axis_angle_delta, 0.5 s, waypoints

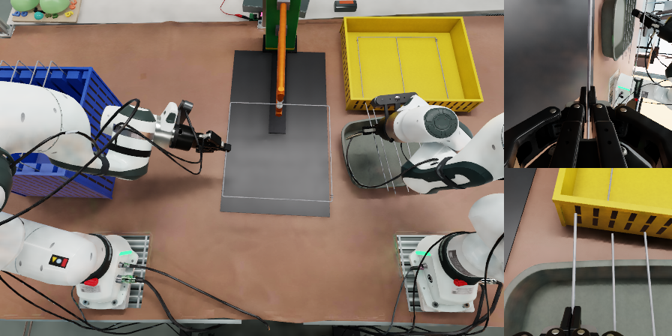R 409 -344 115, 42 6 -91, 11 -99 -1, 4. L 325 140 172, -4 -87 -48, -3 -48 87, 6. Camera -48 32 1041, 33 3 -94, 0 -100 -3

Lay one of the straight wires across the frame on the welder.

right position: -0.3 0.1 5.3; rotation: 0.98 0.20 -0.04 3.7; gripper: 0.0
left position: 0.0 0.0 0.0; gripper: 0.0
